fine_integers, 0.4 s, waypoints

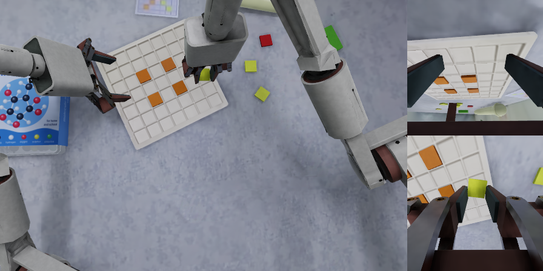R 468 -57 41, -2 2 -100, 12 -99 -2, 26. L 476 121 6, 15 -45 -88, 95 32 0, 78. Camera 286 -12 587, 11 -7 -99, -5 -100 6
46802,-5661,4075,-31122,-1861,232,2593,47554,12134,649,15744,22065,-4003,7820

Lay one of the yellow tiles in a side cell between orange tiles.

45634,6366,4304,-30726,-6308,141,1522,47431,12225,440,15773,22135,-3952,7820
